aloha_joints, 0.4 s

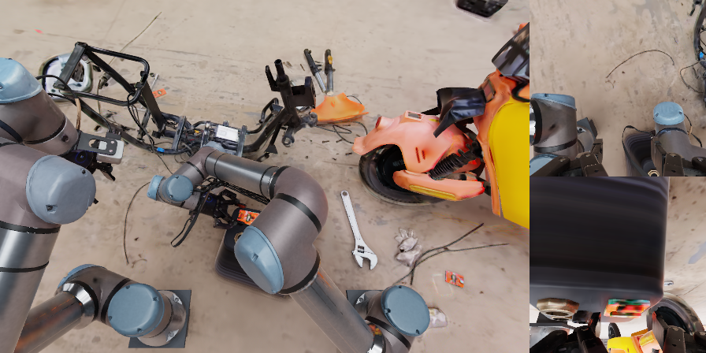R joints 142 -42 71 -66 -118 161, 324 92 247, -7 -85 -52, 100 -8 0, 61. L joints 70 -128 102 -65 -90 -266, 229 390 611, 0 0 -100, 92 -40 0, 57. Camera -91 31 1201, 51 -2 -86, 0 -100 2
[1.223, -2.226, 1.785, -1.131, -1.563, -4.641, 0.65, 2.475, -0.732, 1.239, -1.155, -2.064, 2.808, 0.70]

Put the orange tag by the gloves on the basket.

[1.223, -2.226, 1.785, -1.131, -1.563, -4.641, 0.66, 2.417, -0.977, 1.441, -1.197, -2.071, 2.746, 0.70]
